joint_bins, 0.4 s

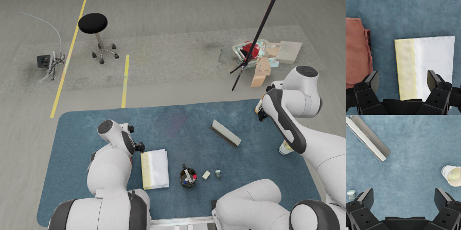R joints 18 -37 -40 -139 -24 108 -55, 351 -449 335, 0 0 -100, 2 -100 0, 81. L joints 17 -27 -21 -170 -35 141 -19, 313 221 140, 3 -20 -98, 1 -98 21, 65. Camera -108 28 1192, 52 -2 -85, -7 -100 -2

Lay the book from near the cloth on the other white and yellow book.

128 128 128 128 128 128 128 243 176 147 141 162 169 115 151 225
